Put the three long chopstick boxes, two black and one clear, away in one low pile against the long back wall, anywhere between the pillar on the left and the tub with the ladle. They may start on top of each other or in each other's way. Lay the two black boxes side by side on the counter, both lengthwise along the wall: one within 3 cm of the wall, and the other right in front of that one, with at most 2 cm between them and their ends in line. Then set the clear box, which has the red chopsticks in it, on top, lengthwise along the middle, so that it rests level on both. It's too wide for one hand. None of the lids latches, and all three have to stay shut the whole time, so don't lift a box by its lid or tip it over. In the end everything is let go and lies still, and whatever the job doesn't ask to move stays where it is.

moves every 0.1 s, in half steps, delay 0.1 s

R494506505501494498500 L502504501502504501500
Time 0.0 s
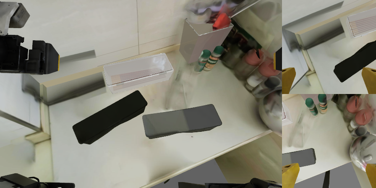C561 R587565308500588547600501498095 L437566310500589545600501497094

R489512511501488496500 L503510502503508502500
R475524523503474492500 L505522506506518505495
R464532533504462488500 L505528506510526507495
R456540537504454485493 L508532503513536513492
R455544539505450484493 L509534502515542514495
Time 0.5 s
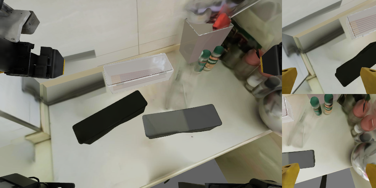C561 R583571313497588548599497513092 L438573313501588548599504489087

R454546540503446482493 L509538502513546515493
R451550541503446482500 L510540503513546515495
R450548542503444482495 L512540504513548515493
R450548539503444482500 L512540504513548515495
R448548541505442484495 L510538503513548515493
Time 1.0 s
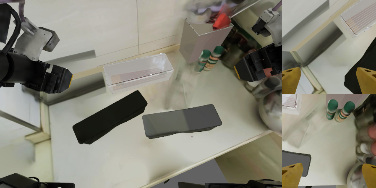C561 R574581322490587548589485544083 L440583315508584554592514464077

R448548541505442484500 L509538505515546517495
R447548540505442484495 L509538505516546515493
R447548540505442484500 L509538505516546515494
R448548538505442484494 L509538505515548514492
R447550540504442485500 L511538506513548515495
